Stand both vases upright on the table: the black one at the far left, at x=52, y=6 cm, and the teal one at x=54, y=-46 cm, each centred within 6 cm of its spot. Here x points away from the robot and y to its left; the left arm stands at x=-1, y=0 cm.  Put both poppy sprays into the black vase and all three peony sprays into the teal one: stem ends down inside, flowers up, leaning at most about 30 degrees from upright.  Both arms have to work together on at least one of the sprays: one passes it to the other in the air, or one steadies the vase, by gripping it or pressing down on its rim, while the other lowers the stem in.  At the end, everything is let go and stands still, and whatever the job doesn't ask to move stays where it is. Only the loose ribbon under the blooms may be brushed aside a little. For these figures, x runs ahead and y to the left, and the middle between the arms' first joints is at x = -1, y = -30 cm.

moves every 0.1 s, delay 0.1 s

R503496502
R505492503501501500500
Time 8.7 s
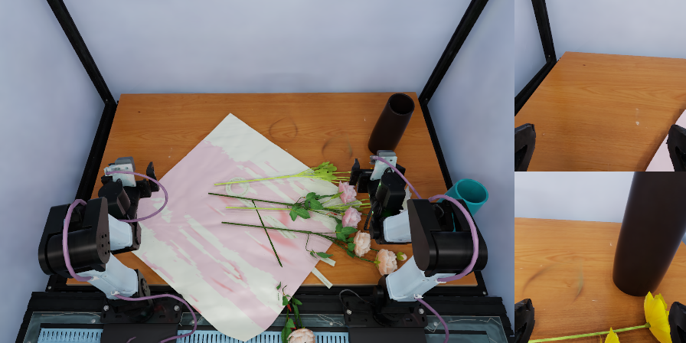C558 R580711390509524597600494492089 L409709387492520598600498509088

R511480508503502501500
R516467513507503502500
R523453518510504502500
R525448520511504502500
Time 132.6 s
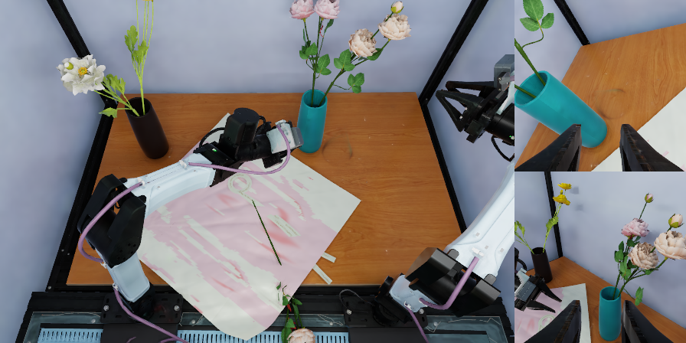C558 R582617366434509574575501566026 L522680383582539541523544413025

L476548440498530533500
L477545438498530532500
L477539438498531532500
L478532437498531530500
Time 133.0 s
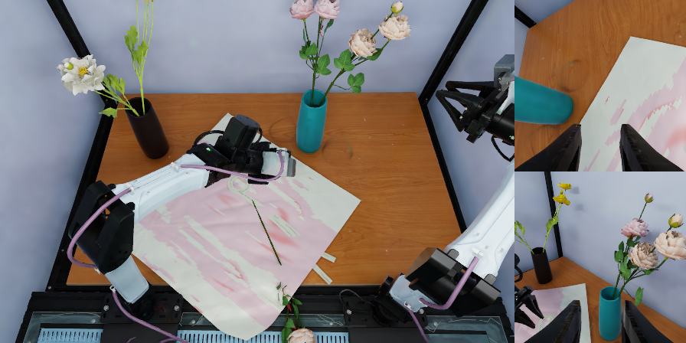C558 R582617366434509574575501566026 L515693367572566520483546413025

L476529438499531530500
L473530439499530531500
L470532440499529532500
L469531442500528533500
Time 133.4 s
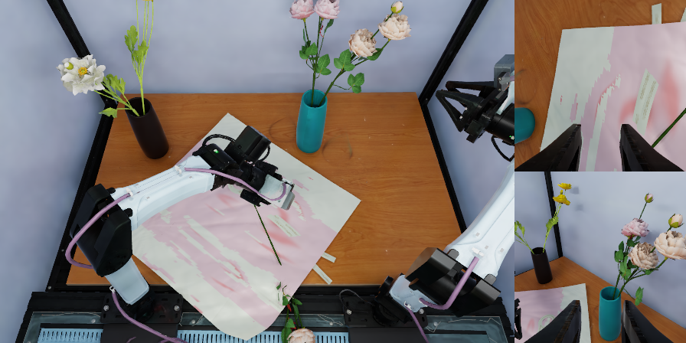C558 R582617366434509574575501566026 L512698352559580505451541423025

L467533444500527533500
L466534445500526534500
L466533450499524533500
L467532454499522532500
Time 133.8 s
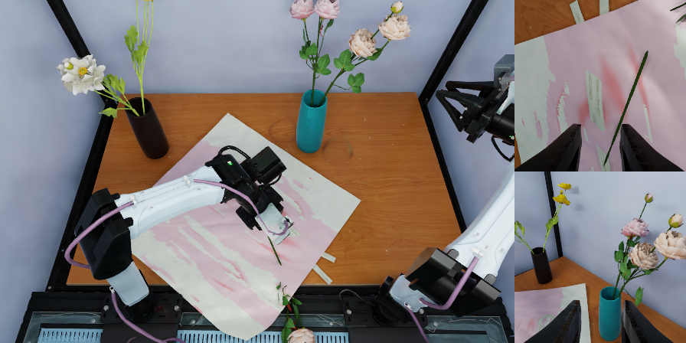C558 R582617366434509574575501566026 L506704334534594496421526444025

L469530463498519529500
L471527468498516527500
L474521477498511522500
L478517482498508518500
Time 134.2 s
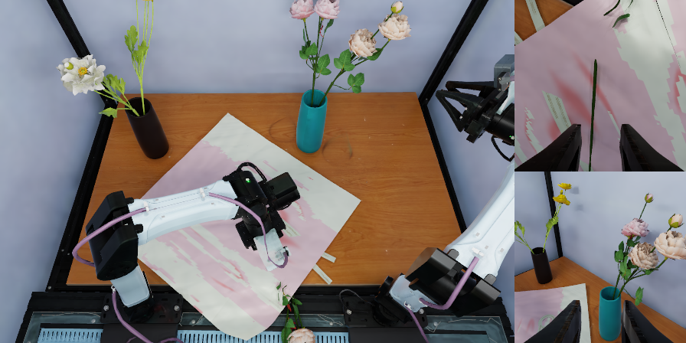C558 R582617366434509574575501566026 L502709325515599494409511460025

L481513488497505514500
L483511492496503512500
L484511493496501511500
L486511494496501510500
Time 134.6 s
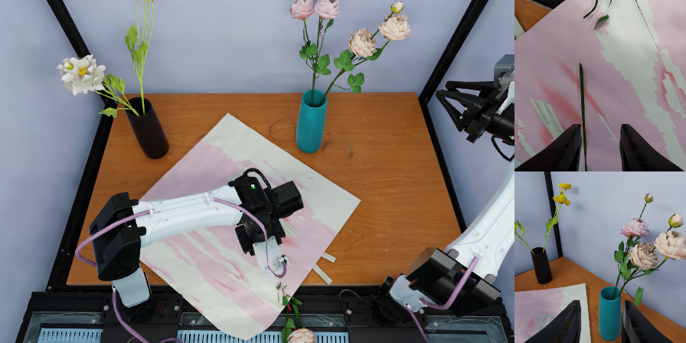C558 R582617366434509574575501566026 L500710323511599495407508463025

L487510494495500510500
L487510493495500510500
L488509493496500509500
L490505495497500506500
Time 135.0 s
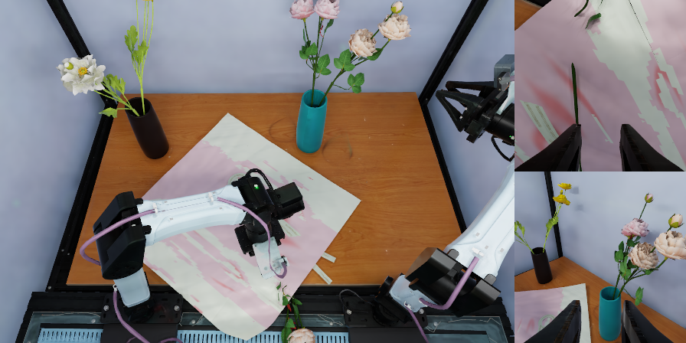C558 R582617366434509574575501566026 L499712323506600493407503463025

L494501496498500503500
L497500498
hold
hold
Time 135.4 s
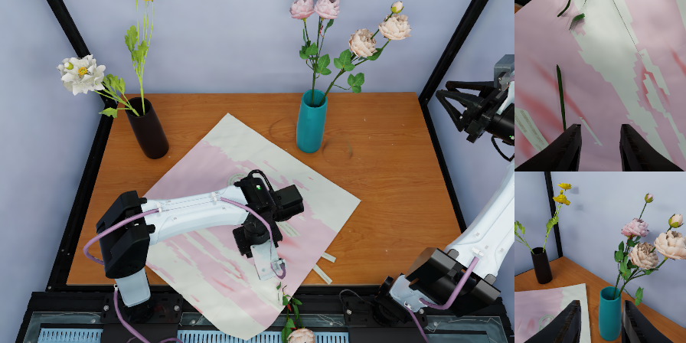C558 R582617366434509574575501566026 L497713322502600491407498463025

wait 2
L505502501
L509505502
L520512506
L528517509
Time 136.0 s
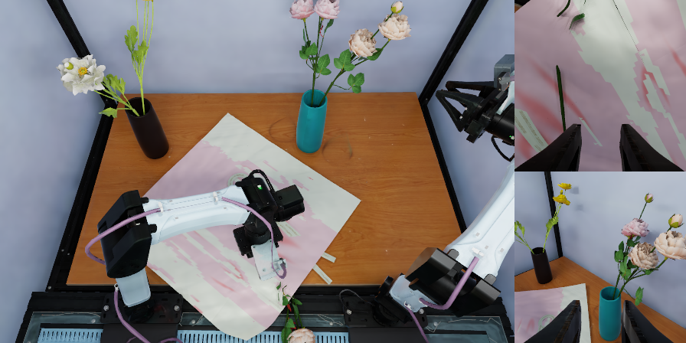C558 R582617366434509574575501566026 L498714322501600491407497463025

L535526510
L537532510501501497500
L531536507501501497500
L526538504501500496500
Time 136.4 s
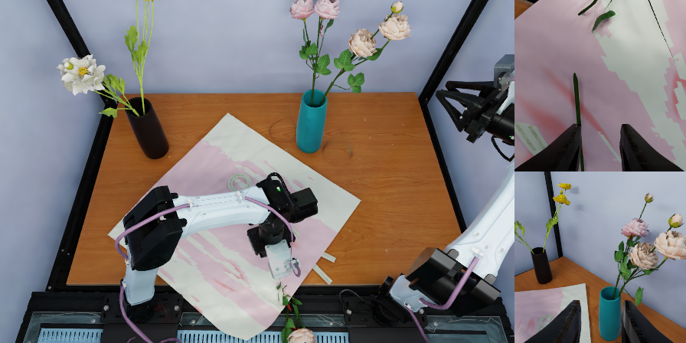C558 R582617366434509574575501566026 L505722324498599490407495464025

L519536502501500495500
L513536500501499495500
L506534498501499497500
L504531497
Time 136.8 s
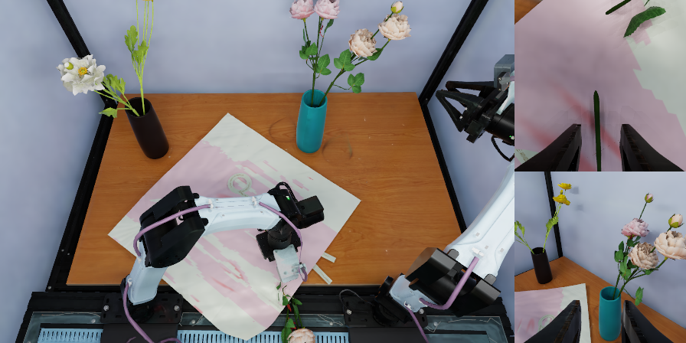C558 R582617366434509574575501566026 L510733325500600491406497466025

L505523498
L504518498
L502512499
L500510498
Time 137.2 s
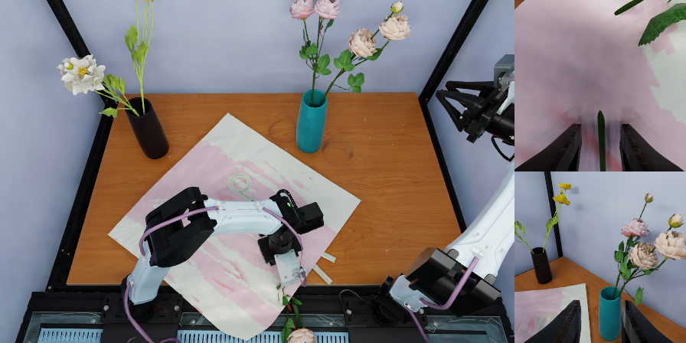C558 R582617366434509574575501566026 L511738325502600491406499466025

L498508498
L497508498
L497508497
L497508497
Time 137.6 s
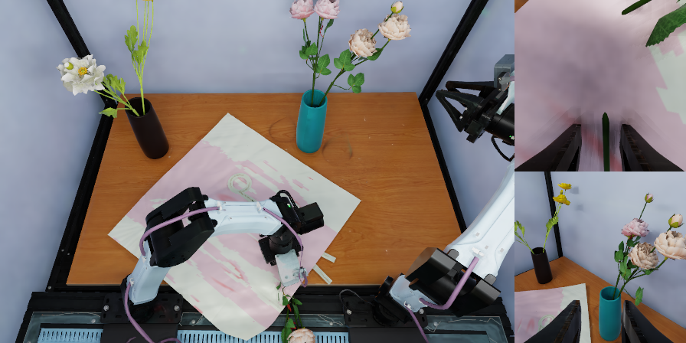C558 R582617366434509574575501566026 L511738325503600492406500466025

L497506498
L499504499
L499502499
L499502499
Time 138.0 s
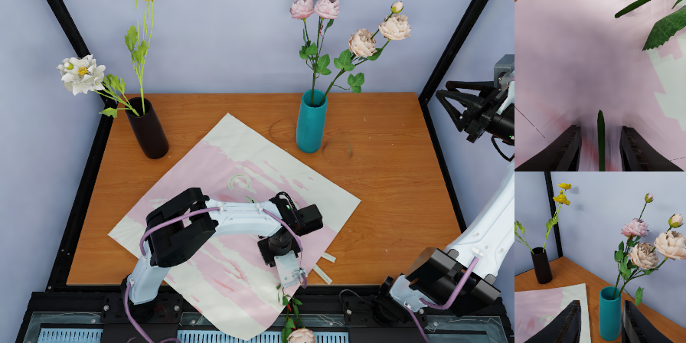C558 R582617366434509574575501566026 L511739325502600492406499465025

L499502499
L499501499
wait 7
L499501499499500500475
L499501499499500500475
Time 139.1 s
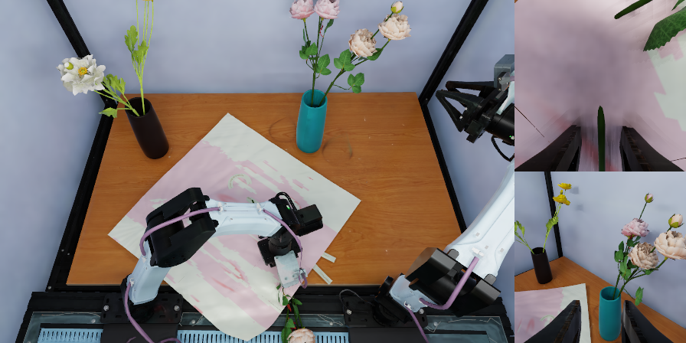C558 R582617366434509574575501566026 L511739325503600492407500464020

L498502499499500501487
L497502499
L497501499
L497501499
L497501499
L497501499
L497501499
L497501499
L497501499
L497501499
L497501499
L497501499
L498501499
L498501499
L498501499
L498501500
L498501499
L498496499
L498492499
L498481499
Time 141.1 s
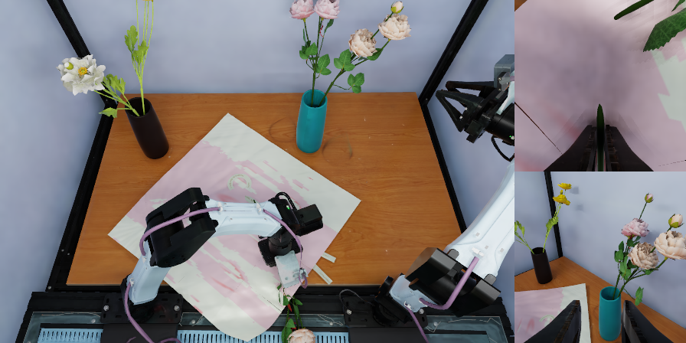C558 R582617366434509574575501566026 L511739325503600491407500464005

L498471499
L500462500
L508453504502501496496
L515453506503501492496
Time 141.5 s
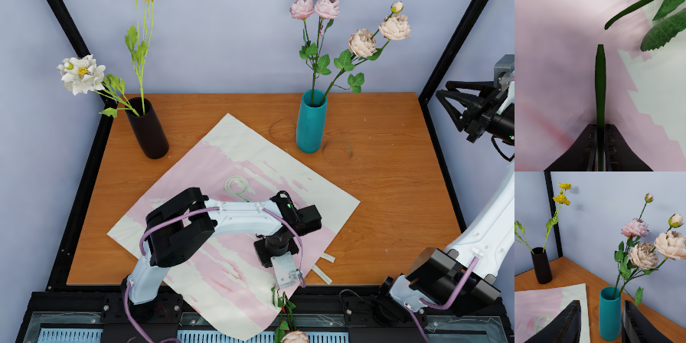C558 R582617366434509574575501566026 L507736323494599488407490464005

L516455506504501491496
L516461506504500490496
L517465507505500489496
L518468508505500488496
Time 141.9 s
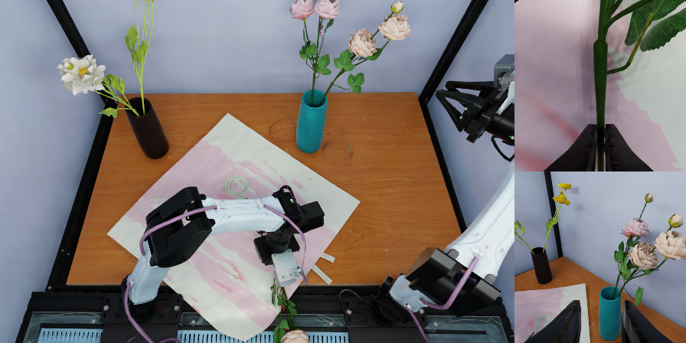C558 R582617366434509574575501566026 L506733322491599487407487465005

L519469508505500487496
L520469508505500487496
L520469508505500487496
L520471508505500488496
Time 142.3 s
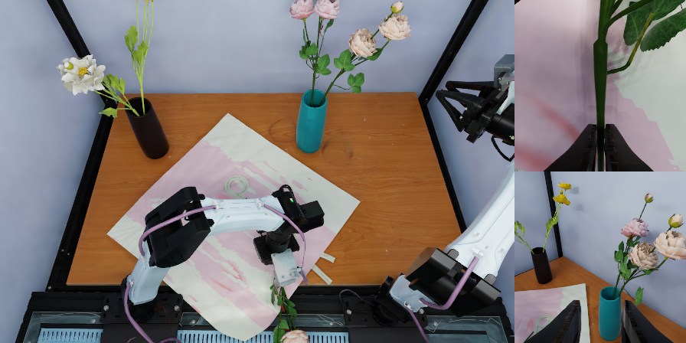C558 R582617366434509574575501566026 L507730323494599488407490464005

L515479506504500491496
L508490503502500495496
L503501501
L501504501
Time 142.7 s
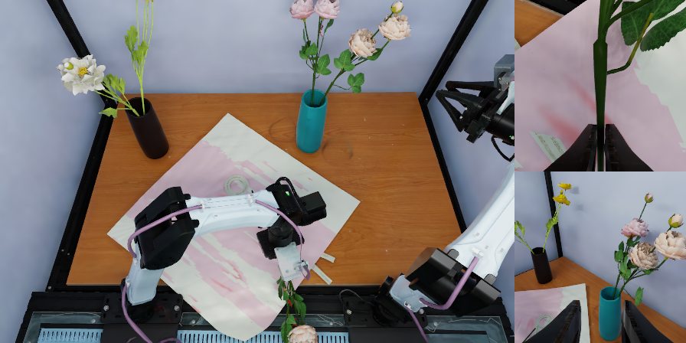C558 R582617366434509574575501566026 L511724324502600491407498464005

L501504501
L501504500
L500504500
L499504500
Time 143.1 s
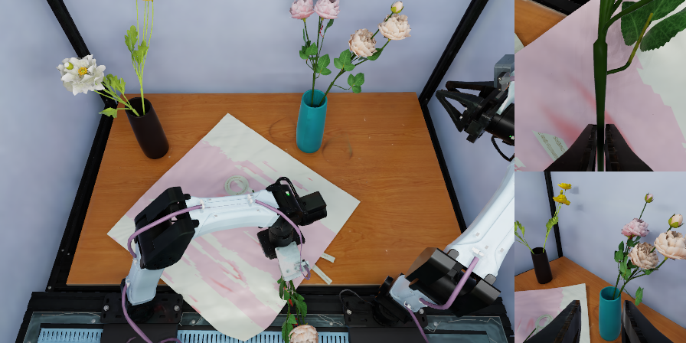C558 R582617366434509574575501566026 L511724325503600491407500464005

L499504500
L498504499
L498504499
L498504499
L495502502499499500496
L493500504498498499496
L487495510496494497496
L482488516495491494496
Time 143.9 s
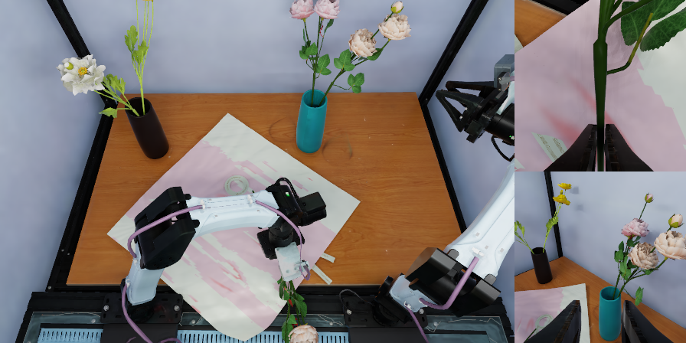C558 R582617366434509574575501566026 L510725325502599490407499463005

L475477525493486490496
L471467529492484486496
L471458533490481482496
L471455534488479480496
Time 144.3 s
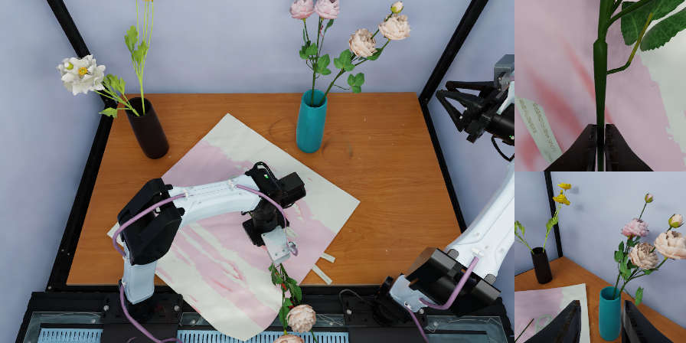C558 R582617366434509574575501566026 L502721333511598485414502449005

L475454533487478479496
L478454529485478479496
L488452524485479478496
L497447522486479477496
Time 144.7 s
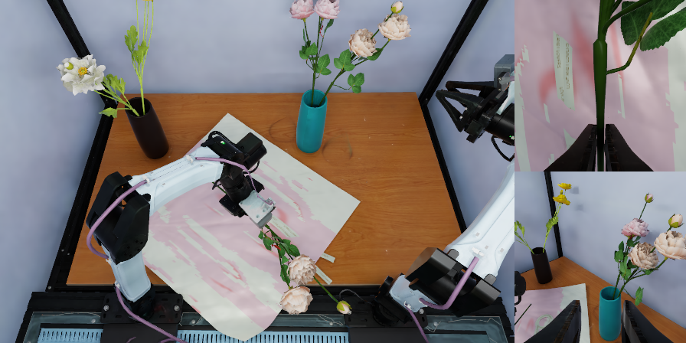C558 R582617366434509574575501566026 L493710347533593482431510428005

L510441523488478475496
L516436523488477473496
L520434523488476473496
L522433524489475472496
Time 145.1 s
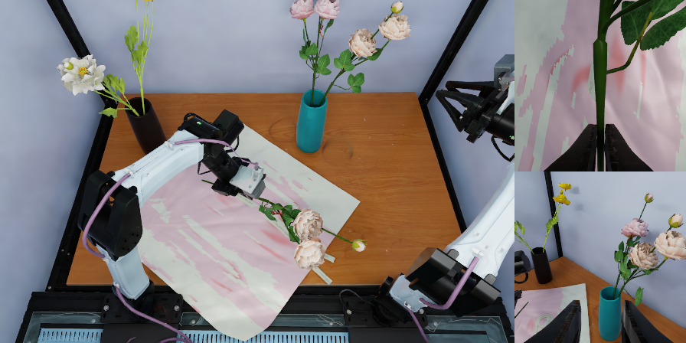C558 R582617366434509574575501566026 L494699356554582481451512413005

L524432527490474472496
L524430529491474472496
L524427532492474471496
L524425535493474471496
